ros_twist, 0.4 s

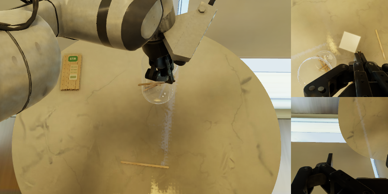R 342 -362 376, 45 1 -89, -1 100 1, 87. L 457 -55 264, -9 -22 -97, -89 46 -2, 4. Camera -3 -2 958, 51 0 -86, 0 -100 0

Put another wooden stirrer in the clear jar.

right_twist: {linear: {x: 0.000, y: 0.000, z: 0.000}, angular: {x: 0.00, y: 0.00, z: 0.00}}
right_gripper: {position: 0.088}
left_twist: {linear: {x: 0.102, y: -0.006, z: 0.034}, angular: {x: -0.28, y: 0.13, z: 0.15}}
left_gripper: {position: 0.000}
